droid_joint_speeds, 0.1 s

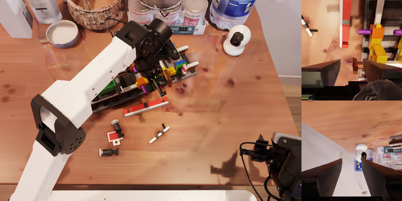R joints -10 23 25 -37 2 0, 212 -335 146, 80 -13 -59, 17 99 0, 32. L joints -39 137 140 -79 7 27, 391 -25 131, 12 -23 -97, 90 43 1, 38. Camera 3 -4 784, 45 -2 -90, 2 -100 3

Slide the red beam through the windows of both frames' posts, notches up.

[0.01, -0.01, 0.05, -0.02, 0.02, 0.01, 0.64, -0.03, -0.12, -0.56, 0.08, -0.17, 0.12, 0.54]
